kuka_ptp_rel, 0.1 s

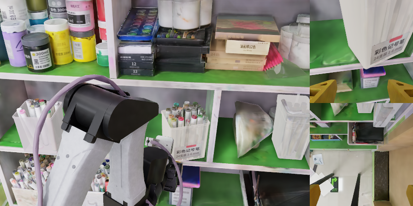R joints -13 77 97 -83 -5 -12, 277 -286 364, 47 -1 -88, 1 -100 1, 94. L joints -28 131 37 76 -20 -7, 427 73 59, 95 -13 -29, -14 -99 0, 54. Camera -213 21 624, 86 10 -51, 12 -99 0

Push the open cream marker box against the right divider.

L: PTP_REL {A1 -0.11, A2 1.06, A3 0.74, A4 0.97, A5 -0.15, A6 0.29}
L: GRIP(53.8)
